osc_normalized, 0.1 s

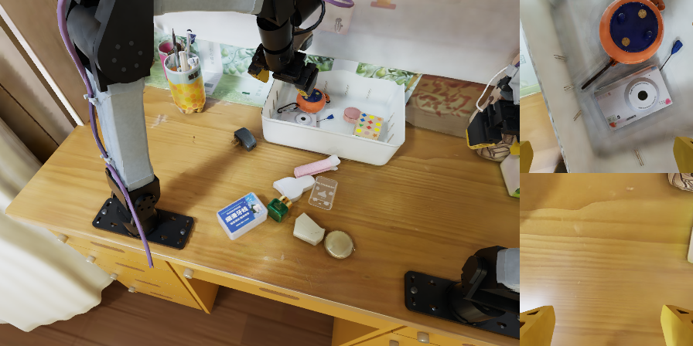R 256 -320 151, 21 2 -98, 8 -100 0, 64. L 357 98 129, 33 -13 -94, -26 -96 4, 88. Camera -198 20 560, 56 13 -82, 25 -97 1

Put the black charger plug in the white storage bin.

[0.000, 0.000, 0.000, 0.000, 0.000, 0.000, -0.40, -0.042, 0.030, 0.010, 0.001, -0.010, -0.036, -0.88]
